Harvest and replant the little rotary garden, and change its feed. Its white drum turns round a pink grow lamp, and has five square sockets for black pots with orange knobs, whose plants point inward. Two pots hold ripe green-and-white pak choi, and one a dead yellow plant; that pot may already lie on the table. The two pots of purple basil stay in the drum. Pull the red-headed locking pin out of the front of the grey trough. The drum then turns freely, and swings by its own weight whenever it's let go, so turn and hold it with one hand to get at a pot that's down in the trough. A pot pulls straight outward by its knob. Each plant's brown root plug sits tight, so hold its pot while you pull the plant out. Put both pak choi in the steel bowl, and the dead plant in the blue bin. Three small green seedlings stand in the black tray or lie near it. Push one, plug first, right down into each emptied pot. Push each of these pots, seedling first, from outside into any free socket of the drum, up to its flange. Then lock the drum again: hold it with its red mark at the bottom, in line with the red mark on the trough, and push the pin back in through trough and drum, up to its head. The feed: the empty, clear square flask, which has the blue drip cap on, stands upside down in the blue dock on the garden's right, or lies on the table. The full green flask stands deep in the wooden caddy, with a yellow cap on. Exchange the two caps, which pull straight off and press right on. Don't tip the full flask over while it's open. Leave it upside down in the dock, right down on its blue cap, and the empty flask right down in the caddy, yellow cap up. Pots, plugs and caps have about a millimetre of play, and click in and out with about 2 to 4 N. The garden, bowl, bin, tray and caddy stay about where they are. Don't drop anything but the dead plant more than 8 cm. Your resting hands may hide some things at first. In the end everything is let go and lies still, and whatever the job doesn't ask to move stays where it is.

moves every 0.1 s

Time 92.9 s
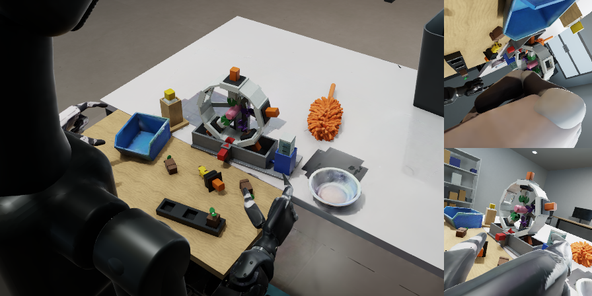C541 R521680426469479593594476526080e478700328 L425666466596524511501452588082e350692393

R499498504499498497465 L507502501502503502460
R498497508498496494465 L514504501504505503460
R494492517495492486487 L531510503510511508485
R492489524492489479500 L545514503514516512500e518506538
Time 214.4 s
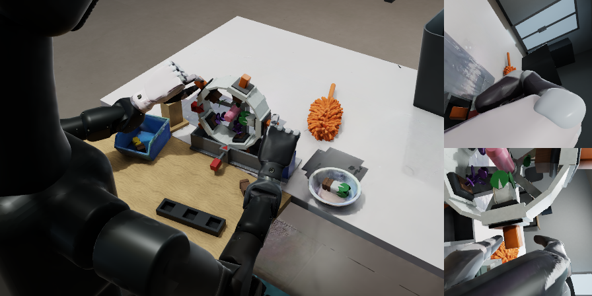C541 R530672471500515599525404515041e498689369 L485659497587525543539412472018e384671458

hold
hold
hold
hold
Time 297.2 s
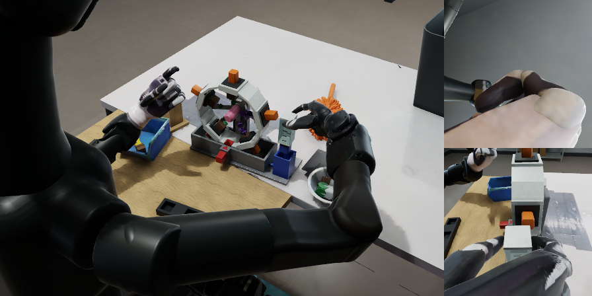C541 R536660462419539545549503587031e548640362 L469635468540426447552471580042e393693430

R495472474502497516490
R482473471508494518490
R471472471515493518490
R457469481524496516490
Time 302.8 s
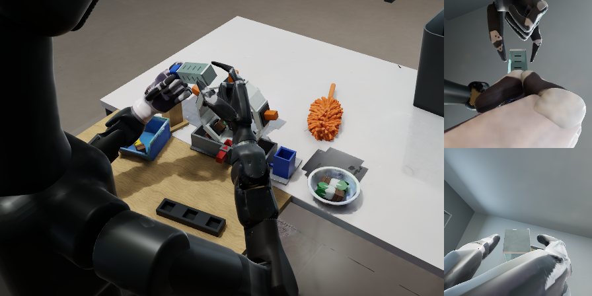C541 R492620446430431521552472581049e518682362 L474627462540426445555471578024e396692431

R527513488e500507482 L491504508
R519513492499507492500e501505484 L490505509502500501490
R508512497499513484500 L489507510504499502490
R500514497500515475500 L497508503513499506490
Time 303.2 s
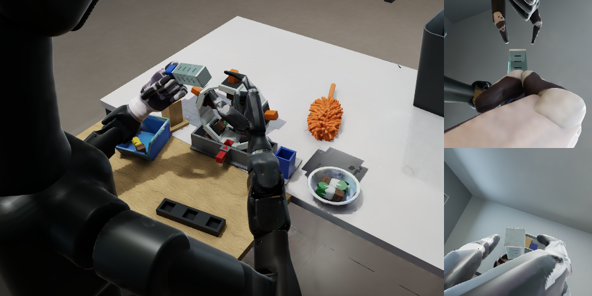C541 R497624444425440527555465576049e520682357 L471628464540429443556469577024e394692433

R498516495501517469500 L506510495522498510490
R497520494502517466500 L512516489529500515490
R495523493503515465500e511495483 L514519486533502518490
R494525493503513464500e509496483 L514523486535503519490
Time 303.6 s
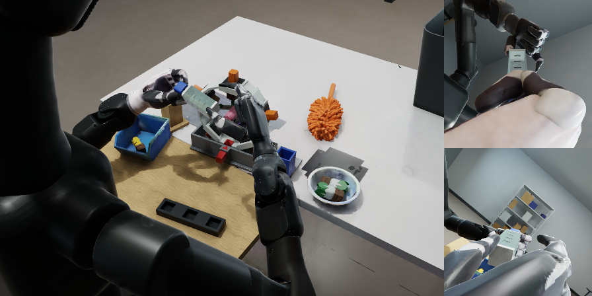C541 R495632442413478545547436560049e526679351 L476637459552464423563456563024e388686443

R494526492504512464500 L513525486535504518490
R493526492506511464500 L512525486535506518490
R492528491506509464500 L511525486534507518490
R491528490507507464500 L509524487534509518490
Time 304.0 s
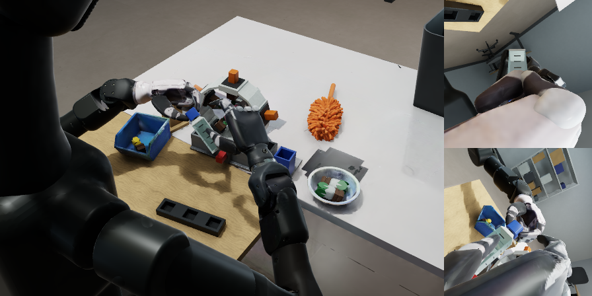C541 R491644440425523561511412547049e530677344 L482652452547526416582453531024e387673457

R491529490507506463500 L507525486534511519490
R490530490508504463500e513488486 L505524486532513520490
R489531489509503463500e513487487 L504524486530514522490
R490533489509502463500 L503523489527513522490
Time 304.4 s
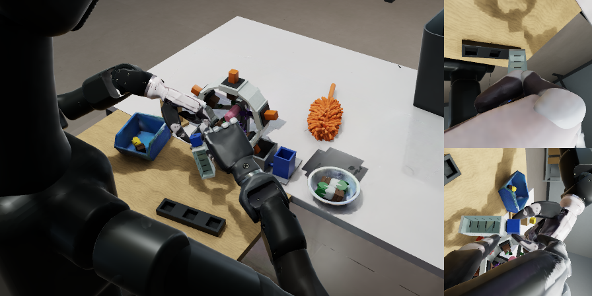C541 R487657436451550571464414535049e533674339 L483665446517571431597476498024e392660466

R490532489509502463500 L502519490525512520490e530467514
R489534489510501464500 L502515494519509515490
R487536489510499465500e505495492 L503511494513507511490
R487538490509498465500e505495494 L502518497507503506490
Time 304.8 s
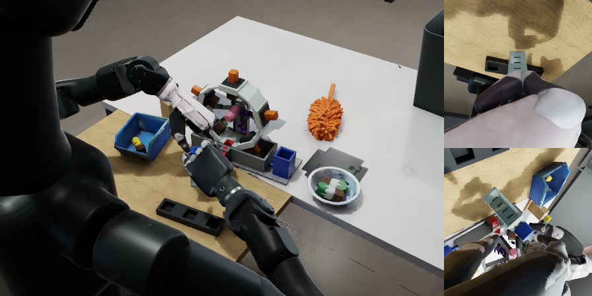C541 R484672433482556581424440524049e534674336 L483673444494586450599498484024e400652470

R489536491511498464500 L502524499e500502499
R491532496512499466500 L501523499e496504499
R490532498511499469500 L498520500
R492527499509499475500e497503504 L499509501
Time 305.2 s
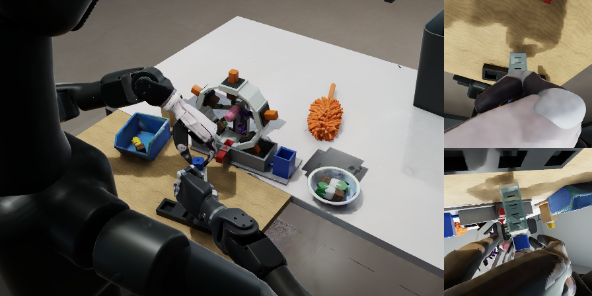C541 R481684432507542590403481516049e533675335 L483681444492587451599500483024e400653469

R494523500507500480500e499501505 L500503500
R497515500504500486500
R498508501503499491500
R499503501502499495500
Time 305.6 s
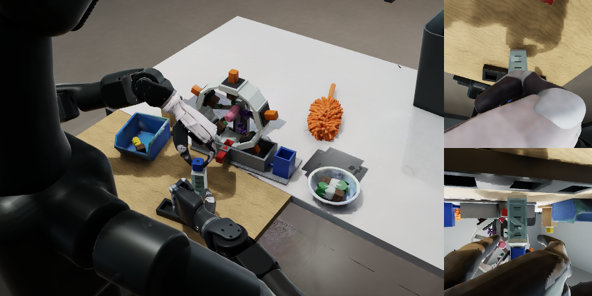C541 R480689432514535593401498515049e533675336 L483681444492587451599500483024e400653469

R499502501
hold
hold
hold
hold
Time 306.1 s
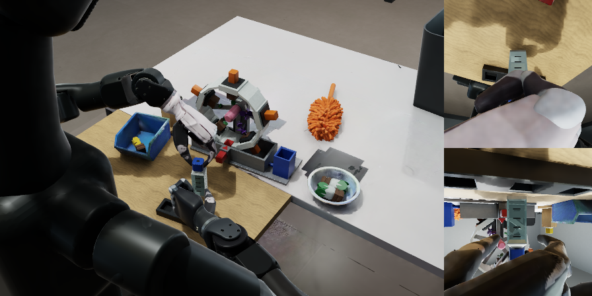C541 R480690432514535593401499515049e533675337 L483681444492587451599500484024e400654469

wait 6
R501501505 L499504500
R502503511 L499507500501500500490
R504505518 L498509499
R504506522 L498509498502500500490
